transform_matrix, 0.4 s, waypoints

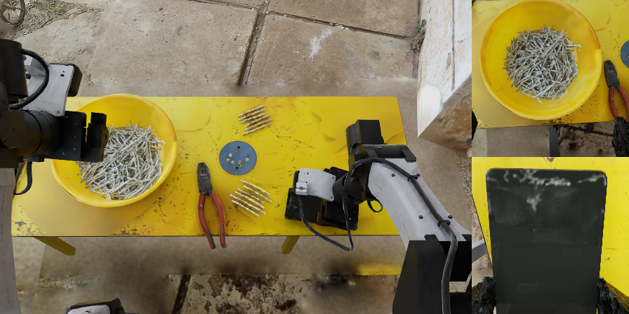R 275 -164 42, 0 25 -97, 99 -12 -3, 69. L 272 269 306, 47 -2 -88, -2 -100 1, 94. Camera 1 1 854, 42 3 -91, 8 -100 0
right matrix: 0.121 0.993 0.001 0.275 0.960 -0.117 0.253 -0.164 0.251 -0.029 -0.967 0.042; gripper: 0.069
left matrix: 0.880 -0.020 0.475 0.272 -0.014 -1.000 -0.017 0.269 0.475 0.009 -0.880 0.306; gripper: 0.094

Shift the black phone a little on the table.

right matrix: 0.063 0.998 0.012 0.267 0.962 -0.064 0.267 -0.157 0.267 -0.006 -0.964 0.034; gripper: 0.028
left matrix: 0.880 -0.021 0.475 0.272 -0.014 -1.000 -0.018 0.269 0.475 0.009 -0.880 0.306
